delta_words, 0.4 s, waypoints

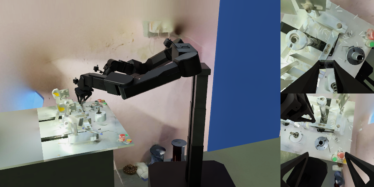R -264 658 1940, -49 82 -30, -51 1 86, 99. L -364 705 1803, -27 93 26, 69 0 73, 36. Base. Camera 812, 0 34 94, 100 0 0

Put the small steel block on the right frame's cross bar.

R right 0 L left 12 down 17 away 1 ccw 2 close 11 B500500500
